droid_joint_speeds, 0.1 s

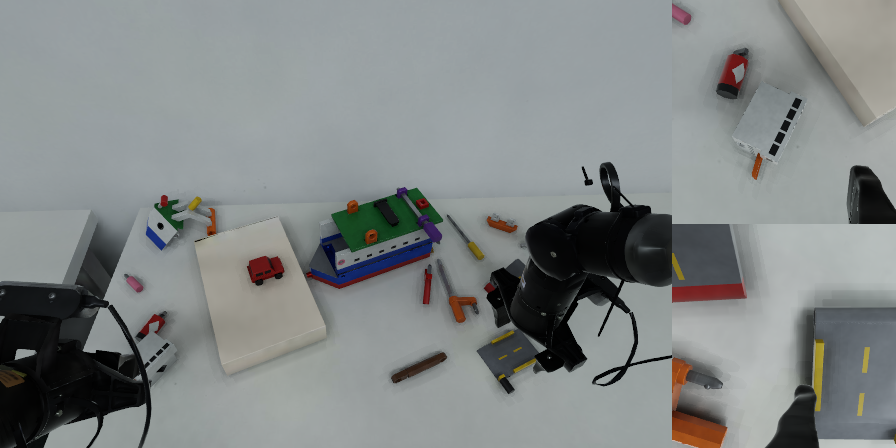R joints 20 107 -61 -8 49 91, 309 -209 50, 2 -9 -100, -92 -39 1, 68. L joints 3 52 -30 -14 35 19, 228 269 177, 61 -9 -78, -14 -99 1, 15. Camera 37 36 585, 68 1 -73, -1 -100 -3

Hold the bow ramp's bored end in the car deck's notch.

[-0.02, 0.07, 0.07, -0.02, -0.14, 0.02, 0.32, 0.00, 0.00, 0.00, 0.00, 0.00, 0.00, 0.85]
